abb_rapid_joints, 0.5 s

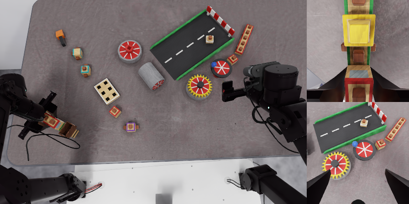R joints 10 62 53 -36 0 0, 313 -250 190, 68 11 -72, 16 -99 0, 91. L joints 22 91 65 -68 3 -36, 237 387 73, -7 -9 -99, 85 -52 -1, 31. Camera 76 32 765, 30 -1 -95, -5 -100 0
T_ROB_R: MoveAbsJ [10.1,62.3,53.3,-36.5,0.1,0.2], vmax, fine, tool0;
T_ROB_R: g_MoveTo 91.3;
T_ROB_L: MoveAbsJ [21.7,90.9,64.9,-68.3,3.1,-36.4], vmax, fine, tool0;
T_ROB_L: g_MoveTo 31.2;

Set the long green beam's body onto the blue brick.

T_ROB_R: MoveAbsJ [10.0,62.2,53.4,-36.5,0.0,0.2], vmax, fine, tool0;
T_ROB_R: g_MoveTo 91.6;
T_ROB_L: MoveAbsJ [21.7,91.4,63.2,-66.4,3.9,-36.8], vmax, fine, tool0;
T_ROB_L: g_MoveTo 0.0;
